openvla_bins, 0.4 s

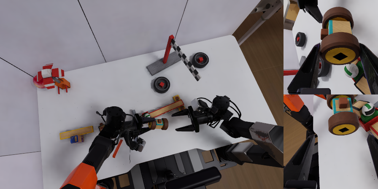R 147 119 672, -96 23 13, -6 -68 73, 70. L 42 127 668, 89 -6 46, -23 79 56, 52. Camera 823, 0 -28 -96

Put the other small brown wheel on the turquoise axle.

128 128 128 128 128 128 192 131 126 131 151 132 141 96
